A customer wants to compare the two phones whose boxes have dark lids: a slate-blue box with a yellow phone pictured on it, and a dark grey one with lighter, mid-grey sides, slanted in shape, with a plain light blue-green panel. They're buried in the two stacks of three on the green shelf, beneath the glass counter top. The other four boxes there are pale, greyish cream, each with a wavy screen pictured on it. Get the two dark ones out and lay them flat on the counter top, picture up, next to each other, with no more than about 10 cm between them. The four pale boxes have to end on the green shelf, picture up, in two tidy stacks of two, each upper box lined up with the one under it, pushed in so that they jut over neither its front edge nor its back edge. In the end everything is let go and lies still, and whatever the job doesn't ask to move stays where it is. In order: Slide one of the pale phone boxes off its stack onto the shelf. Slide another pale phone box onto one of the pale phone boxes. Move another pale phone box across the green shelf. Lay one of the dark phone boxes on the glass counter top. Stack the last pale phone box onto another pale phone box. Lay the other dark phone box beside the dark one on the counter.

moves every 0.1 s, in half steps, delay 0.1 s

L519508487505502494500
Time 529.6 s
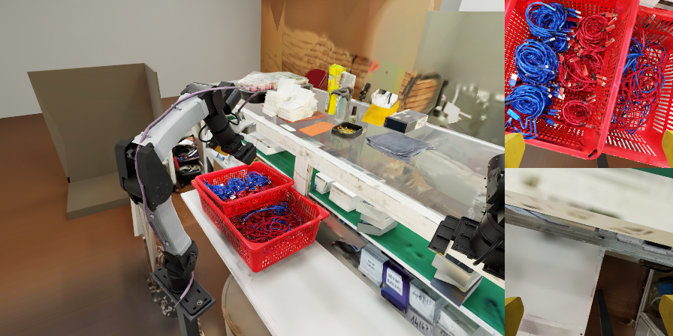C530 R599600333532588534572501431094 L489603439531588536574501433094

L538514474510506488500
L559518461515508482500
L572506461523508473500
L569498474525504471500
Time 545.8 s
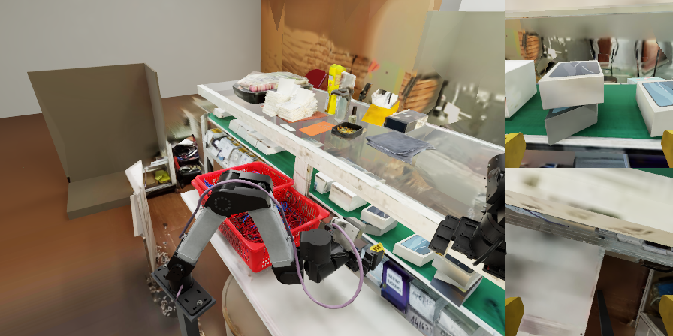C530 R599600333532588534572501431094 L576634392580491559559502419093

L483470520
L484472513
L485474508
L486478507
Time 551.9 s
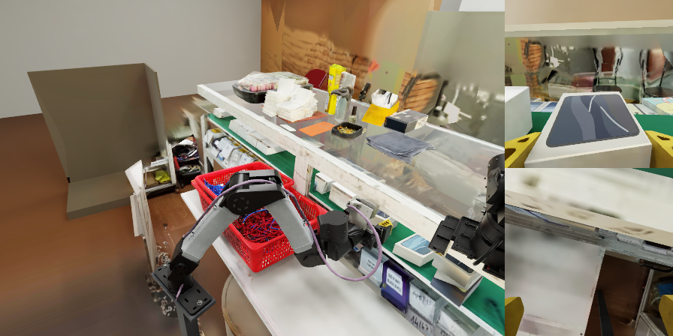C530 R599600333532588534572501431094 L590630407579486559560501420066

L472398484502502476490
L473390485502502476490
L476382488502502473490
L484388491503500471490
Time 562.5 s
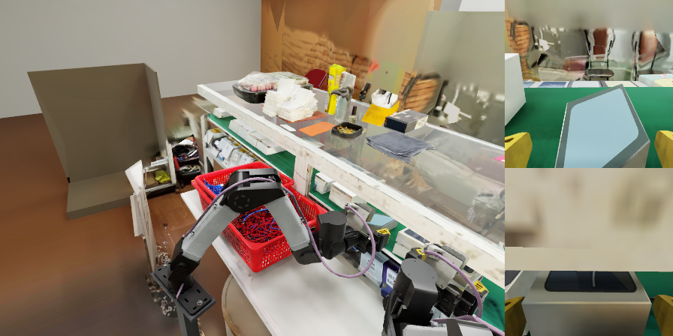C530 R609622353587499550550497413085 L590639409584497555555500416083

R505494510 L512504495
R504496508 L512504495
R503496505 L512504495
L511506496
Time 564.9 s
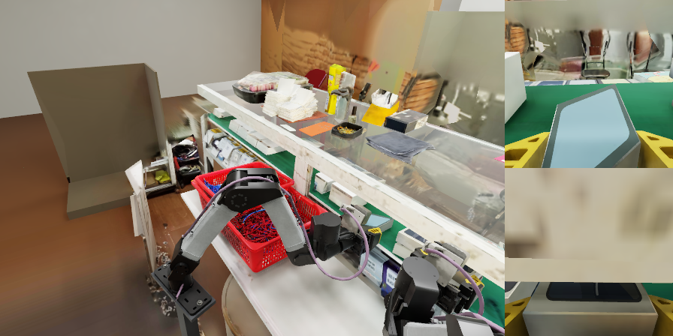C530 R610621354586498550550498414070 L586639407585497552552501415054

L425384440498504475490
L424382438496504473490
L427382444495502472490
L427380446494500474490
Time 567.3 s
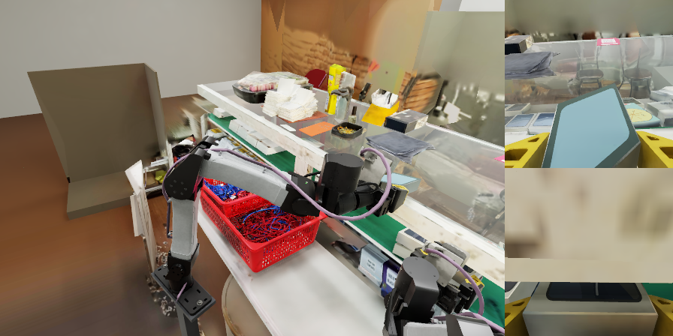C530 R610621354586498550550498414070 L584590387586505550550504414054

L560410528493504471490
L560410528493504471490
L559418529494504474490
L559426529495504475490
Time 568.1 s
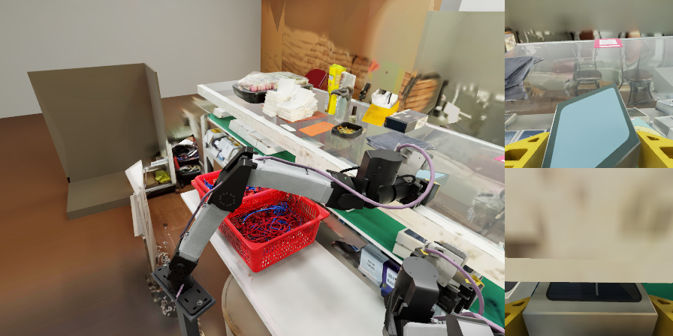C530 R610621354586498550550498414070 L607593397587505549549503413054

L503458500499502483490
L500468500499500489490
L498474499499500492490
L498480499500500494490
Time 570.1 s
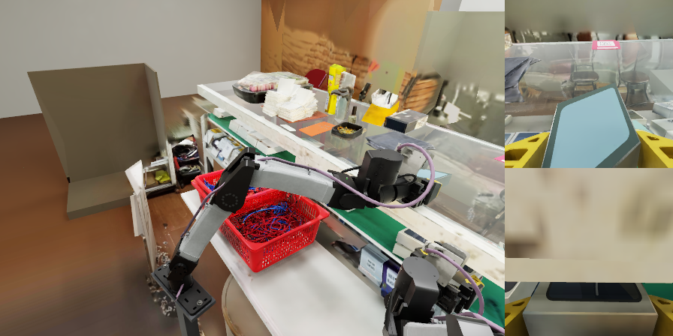C530 R610621354586498550550498414070 L609593398587505548548501412054

L501502498500500500519
L500502500500500500519
L500502500500500500518
hold
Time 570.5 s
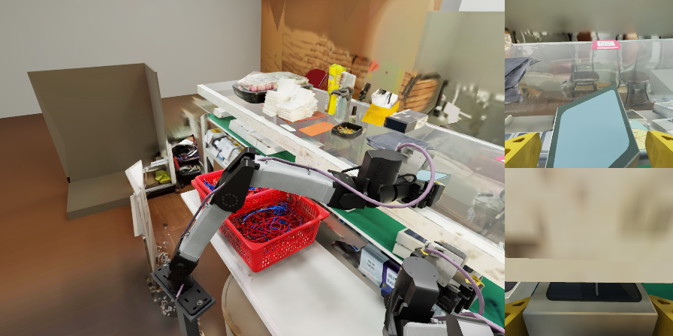C530 R610621354586498550550498414070 L609593398587505548548501412072

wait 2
L476490488
L451478474500502497500
L451480477
R499476502507500498490 L433476467
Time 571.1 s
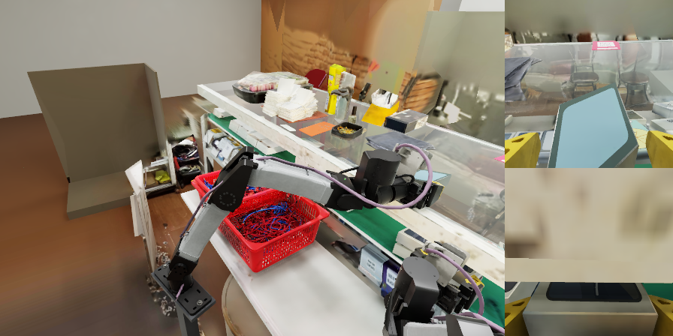C530 R610621354586498550550498414070 L606593396588505548548501412072

R499450502513500498490 L425470465
R500434500517500496490 L416466466
R500434497519500496490 L409462465498498496513
R500434494522500495490 L405454470498498493513
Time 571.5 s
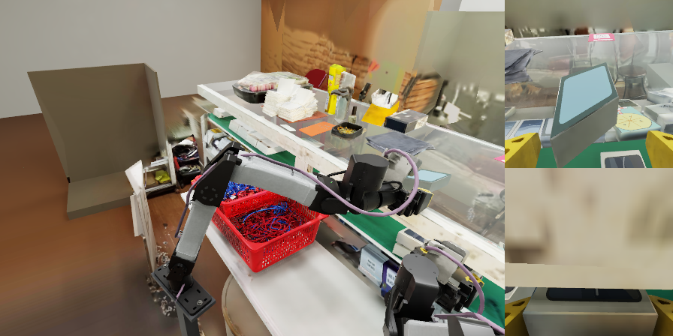C530 R610621354586500550550497414070 L597595390588507546546503411075

R500434494526500494490 L402450477498496490507
R485434487525498495490 L398456497496500492509
R468436479525498495490 L398468516497504495509
R459438471524498497490 L400482525495508496505
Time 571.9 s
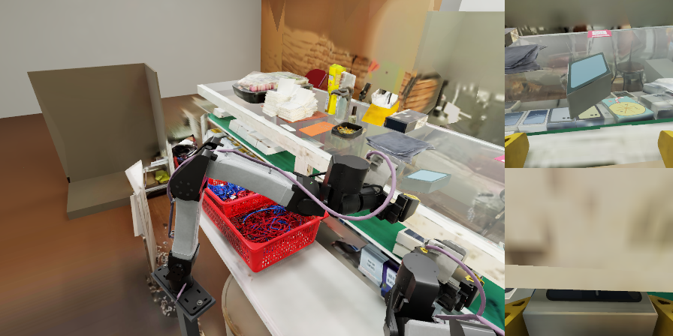C530 R610620354586500551551496414070 L584594386589509545545505411091

R440452465521496497490 L415492541494516498500
R433470462516498500490 L429502556494524500500
R428480458513500500490 L440510562493530502500
R453478466513504500490 L459504536494526500500
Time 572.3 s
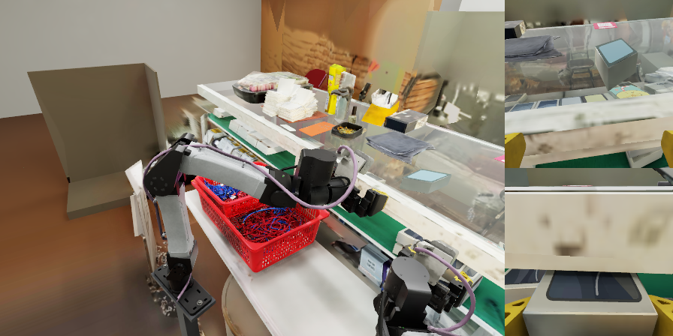C530 R600617352583498556556499417070 L572596394590512541541505409093

R458476485516506500490 L462504523494532500500
R454476505519510503490 L458506525497536500500
R434476523520508504490 L446514539497540503500
R450468518520506504490 L456500528497530500500
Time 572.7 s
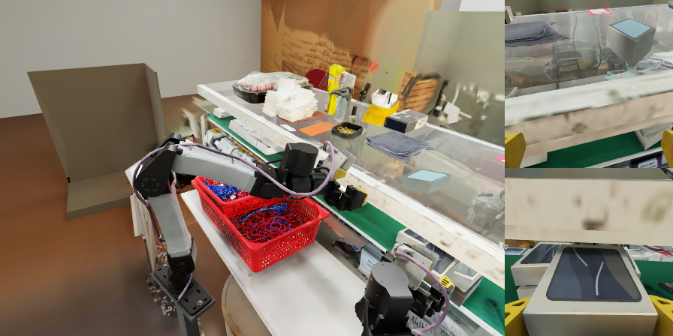C530 R590620352583499557556496418070 L566601403594518530530503405093

R465460528526510504490 L460496516497534497500
R476466535527514505490 L458500512497540500500
R468480554523514507490 L449510530496542502500
R468480541522508505490 L455502525498532499500
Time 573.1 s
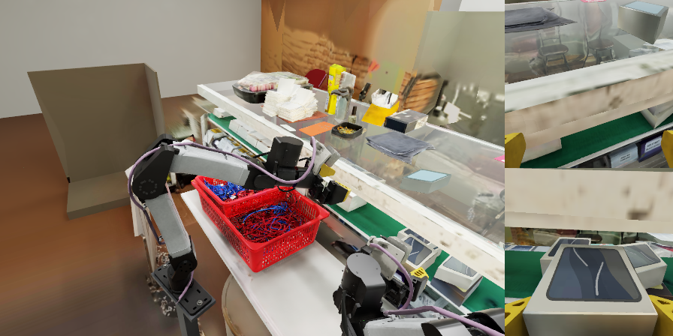C530 R583622359584499555555496416070 L560605412596522518518502402093

R468476541522508505490 L461498512498534499500
R468476544523510507490 L467498508500538500500
R461484559520510507490 L465498526500540500500
R467484543517506504490 L475494523501530498500
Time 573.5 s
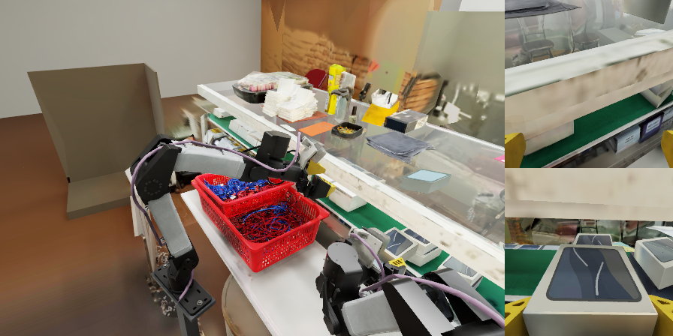C530 R578624369585498552552497415070 L555608420597525506506500400093

R465486541515506504490 L481490504501528496500
R465488544515508504490 L479488490501526496500
R457492560515508504490 L475486495502526494500
R464490546513504506490 L480484502504518495500
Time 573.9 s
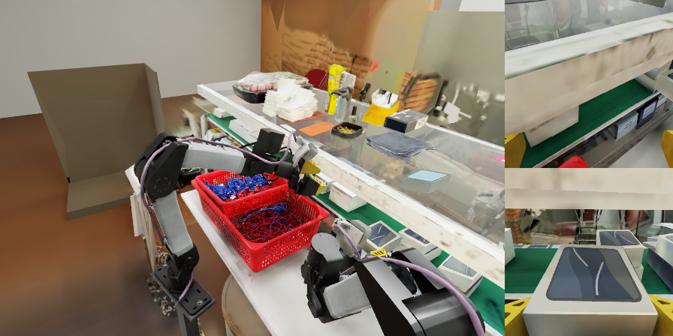C530 R572626378587497550550498413070 L551611424596527495496498400093

R474496546510504503490 L488482495502512494500
R485496552510508503490 L495476488502510494500
R486500566509508502490 L496474489502508494500
R508504567506506502490 L496474492502506494500
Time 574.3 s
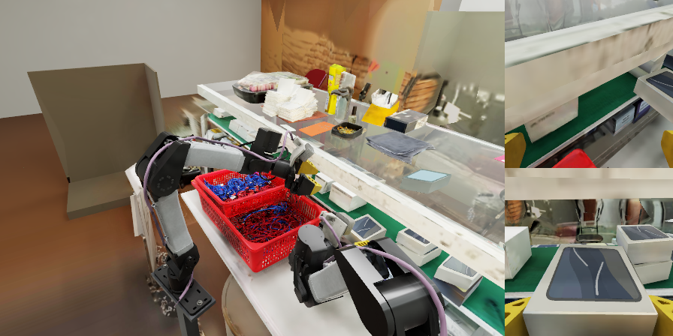C530 R567628388588497548548500412070 L549612424596528491491498400093

R534500562506506502490 L497474495504504493500
R537492547506504502490 L497478497502502494500
R552492547509502502490 L497482497
R558496546507498501490 L497482500
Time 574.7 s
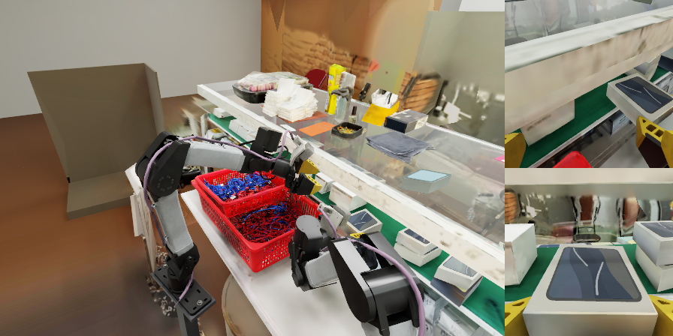C530 R571631397590497544544500410070 L550611424596527489489498401093

R540492539507494501490 L497484500
R545492543508494499490 L497486500
R545490543510494501490 L497488500
R537488539512494502490 L500492500
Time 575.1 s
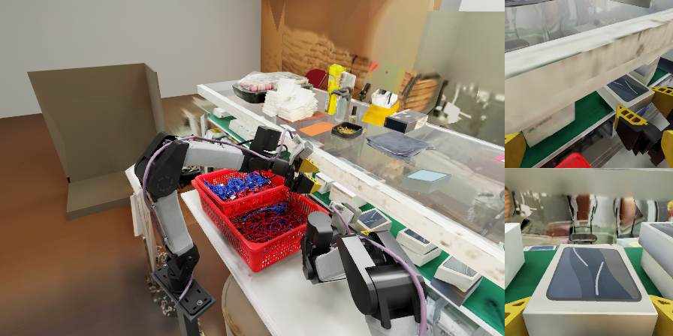C530 R580633402590497543543498410070 L549610423596526489489498401093

R533492533512492502490
R531494526512494502490
R520490522514496502490
R516492519514496502490
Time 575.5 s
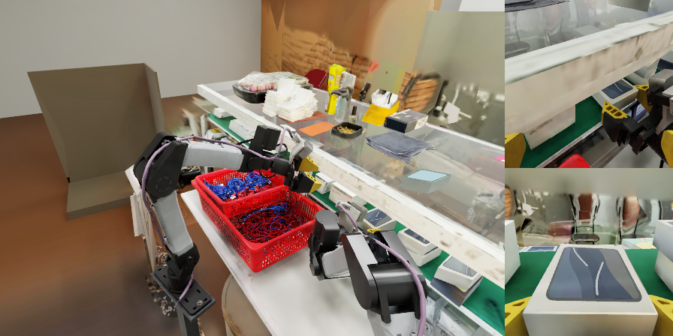C530 R586636406590497544544498410070 L549609423596525489489499401093

R511492515512496502490
R511490512514496502490
R509482511514498502490
R506488508512498502490
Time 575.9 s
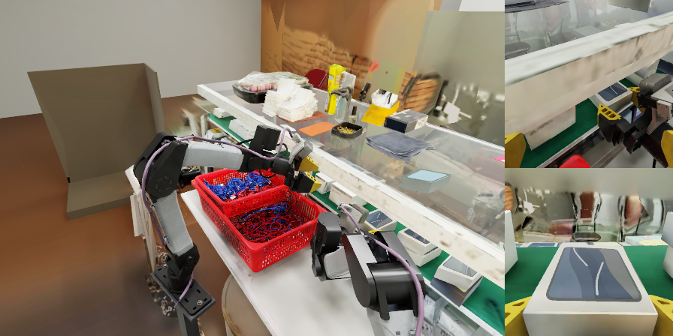C530 R587638407589498545545497411070 L549609424596525489489499401093

R505494504507498501490
R502500501503498500490
R503506500500498500490
R503508500497498500490
R503508500
R503508500
R503508500
R503508500
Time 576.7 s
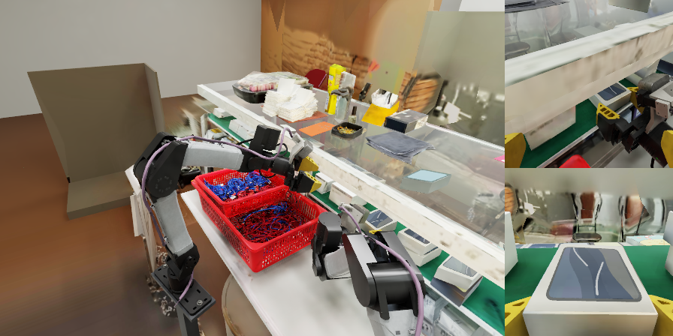C530 R587638408589498545545498411070 L549609424596525489489499401093

R503508500
R501508498
R501508498
R501508498
R501508498
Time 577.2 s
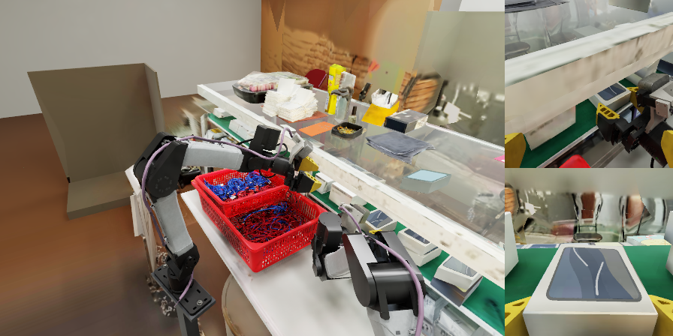C530 R588639408589498546546498411070 L549609424596525489489499401093

R501508498
R501508498
R501508498
R501508498
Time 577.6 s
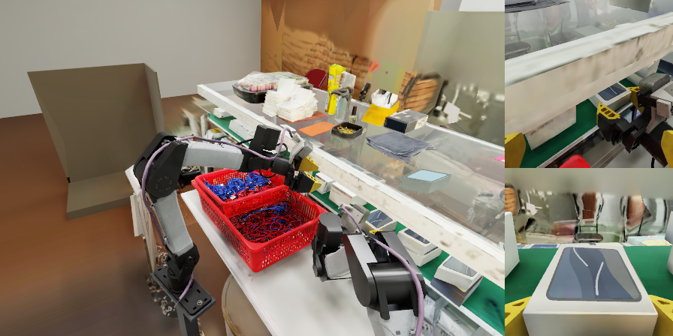C530 R588639408589497546546498411070 L549609424596525489489499401093

R501506498497502500520
R501506498497502500520
R501506498497502500518
hold
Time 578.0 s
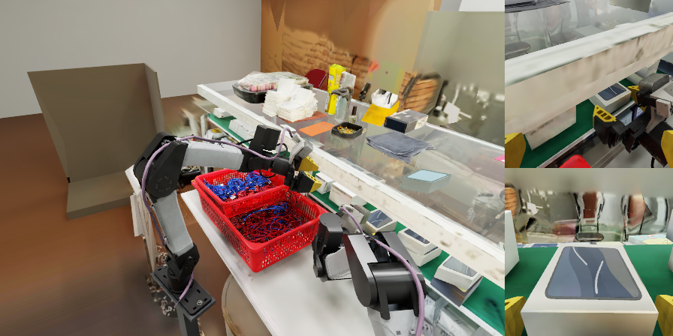C530 R588639408588498547547499412088 L549609424596525489489499401093

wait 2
R479494485
R456486471500502500500
R434486460
R418482452
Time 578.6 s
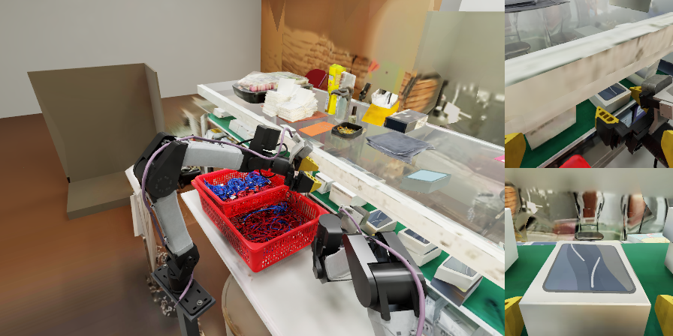C530 R586640406588498547547497412089 L549609424596525489489499401093

R418474457506502500500
R444460439513502500500
R468442423521502502500
R487434426527504505500
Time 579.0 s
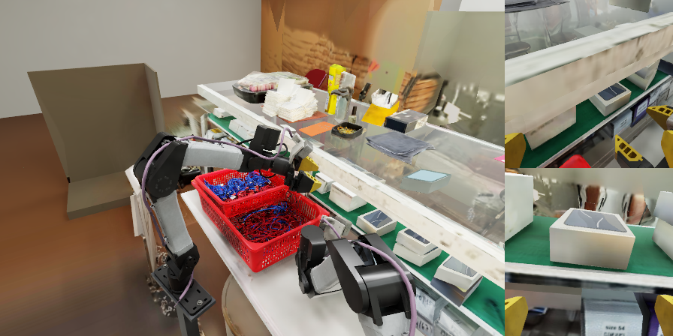C530 R575645399587501549549486414089 L549609424596525489489499401093

R507428430532502506500
R521430434532498506500
R535438428529498506500
R541436430530496505500
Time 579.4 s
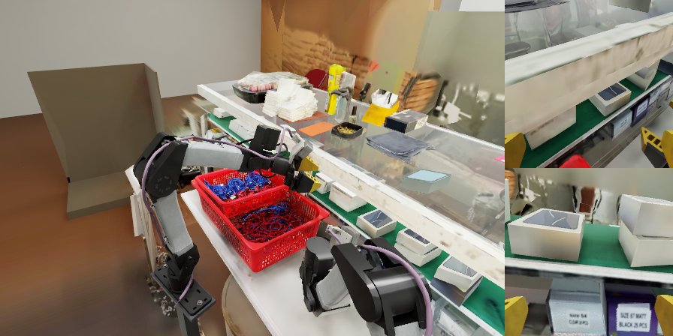C530 R576642386588500548548485413089 L549609424596525489489499401093

R544436432532494506500
R540440437530492505500
R536440439531490503500
R533440439531488503500
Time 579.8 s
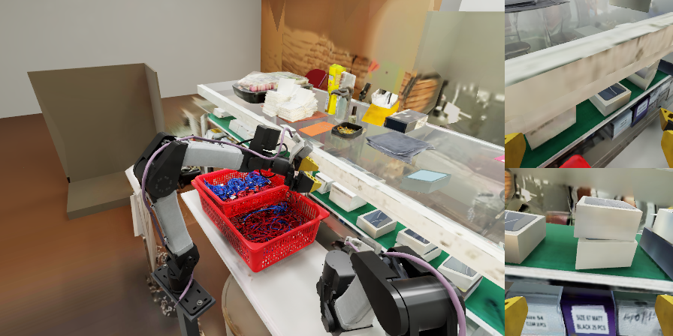C530 R585640373587500549548485414089 L549609424596525489489499401093

R533442442530488502500
R535440440530488502505
R535440440531488503505
R531444442530488502500
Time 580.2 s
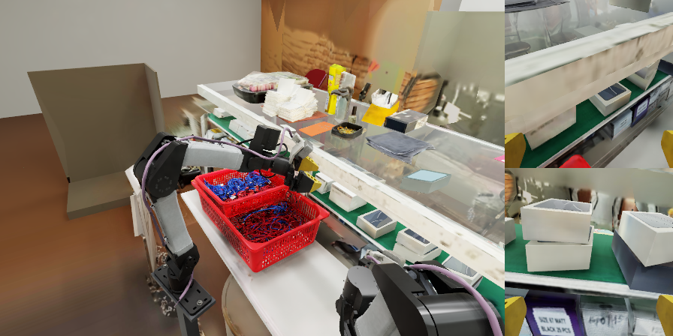C530 R592638362586499551551486415092 L549609424596525489489499401093

R526446451530488502500
R521450463528488500500
R516452472527488502500
R511454478527488502500
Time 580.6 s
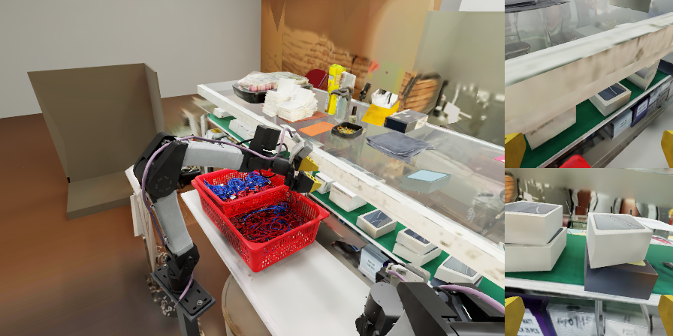C530 R598636352585499553553487416093 L549609424596525489489499401093

R507454482526490501500
R503462490523490501500
R502464491521492500500
R504460493523492501500
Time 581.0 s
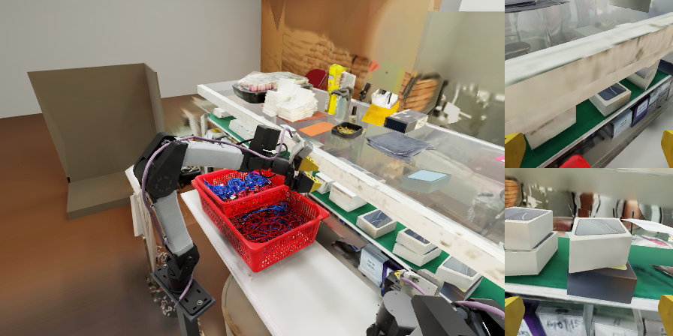C530 R600634348583498556555489417093 L549609424596525489489499401093

R504458493524494499500
R505454491524494499500
R504458493524494499500
R501458496524494499500
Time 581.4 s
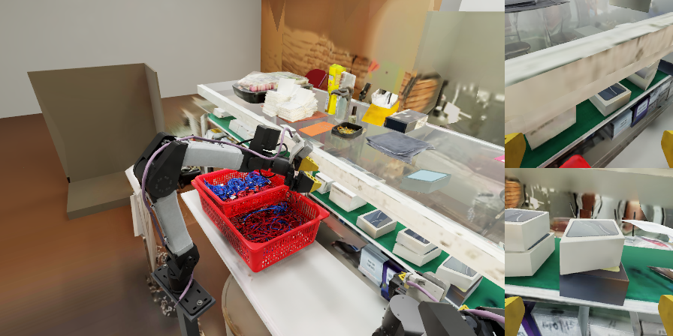C530 R602634347582497557556490418093 L549609424596525489489499401093

R498460499523496501500
R496462502521496500500
R496462502521496500500
R496464502521496500500
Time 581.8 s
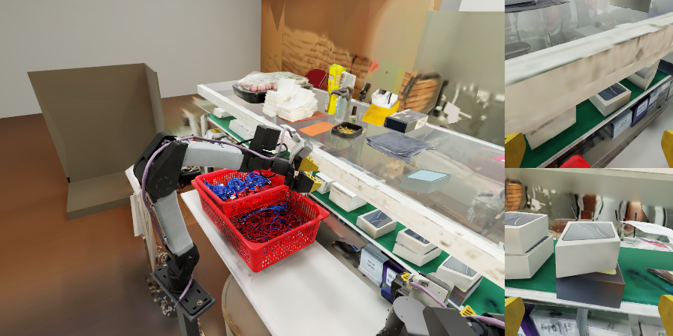C530 R602633346582497558557491418093 L549609424596525489489499401093

R497464500521498500500
R498466499520498498500
R498472499517500499500
R498480499511500499500
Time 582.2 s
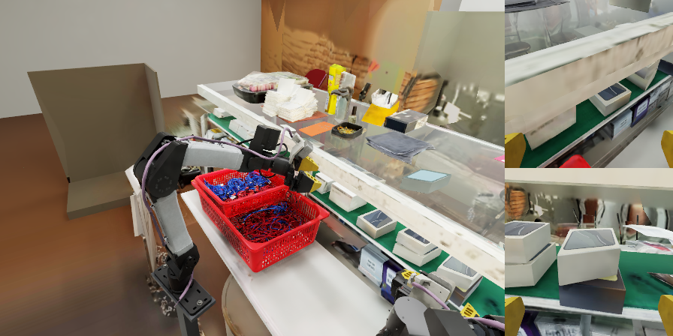C530 R602631346581494558558495419093 L549609424596525489489499401093

R500488500506500500500
R499496502
hold
hold
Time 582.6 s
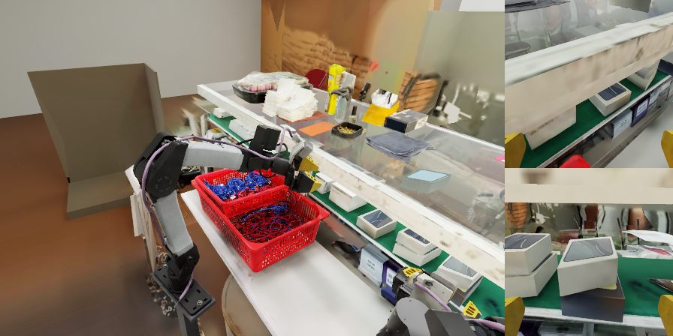C530 R602628346581491558558498419093 L549609424596525489489499401093

hold
hold
hold
hold
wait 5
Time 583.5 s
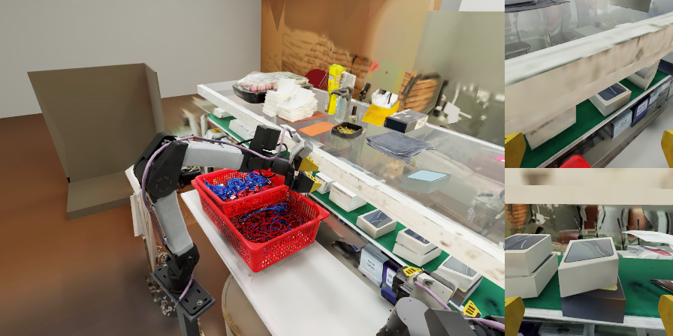C530 R602628346581491558558498419093 L549609424596525489489499401093

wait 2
R521498515501500498500
R541496532503502500500
R538494529
R532492530
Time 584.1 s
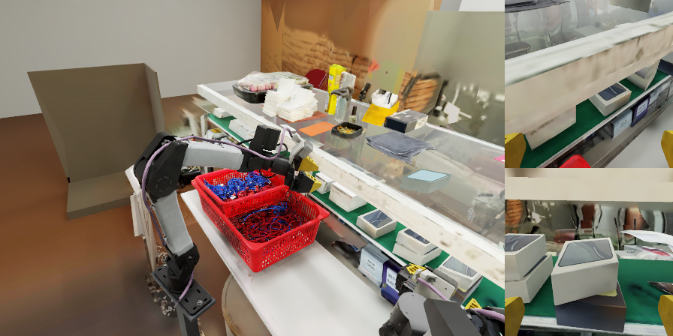C530 R606629348583491555555498417093 L549609424596525489489499401093

R526498528504494498500
R529504530
R526504528
R513494519504494498500
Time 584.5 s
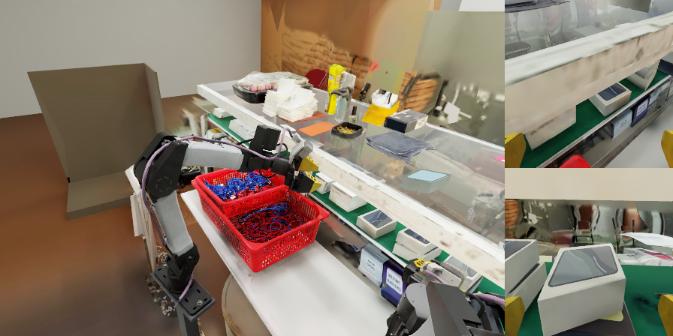C530 R612629353583491555555497416093 L549609424596525489489499401093

R510492516506494500500
R510496513503496500500
R514500514
R514502514
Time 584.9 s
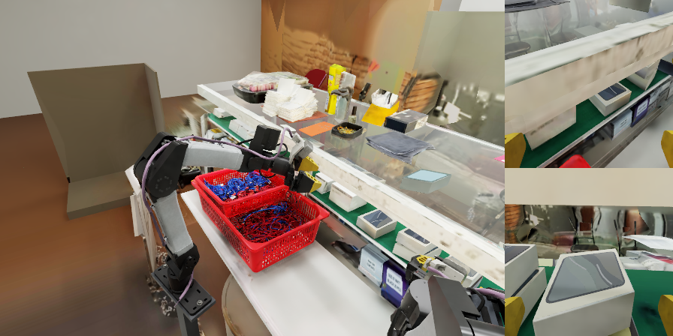C530 R614629355583490555555498417093 L549609424596525489489499401093

R512506513
R511504512
R505504507
R497500503
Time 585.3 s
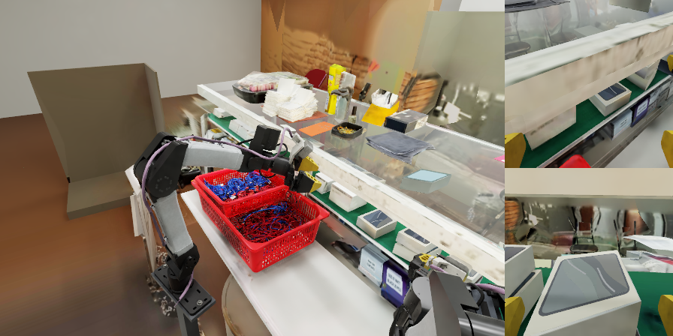C530 R616629356583490555555497417093 L549609424596525489489499401093

R496502502502496501491
R496502502502496501491
R497502500502496501495
R496502502
